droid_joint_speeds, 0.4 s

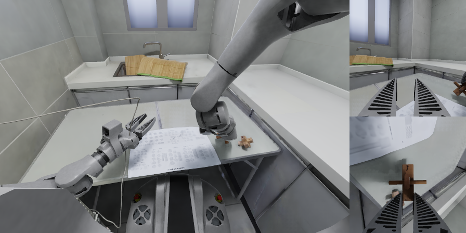R joints 35 1 -149 -110 123 -57 -44, 270 -255 85, 52 -52 -68, 82 7 57, 27. L joints 64 81 77 -118 -47 -43 22, 270 142 169, 86 -51 2, -51 -86 2, 45. Base. Camera -237 25 554, 81 0 -59, 1 -100 1

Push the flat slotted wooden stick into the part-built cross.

[-0.06, 0.13, -0.10, 0.03, 0.06, 0.10, -0.03, 1.00, 0.03, 0.00, -0.04, 0.00, 0.00, 0.01, 0.00, 0.62, 0.000, 0.000, 0.000]
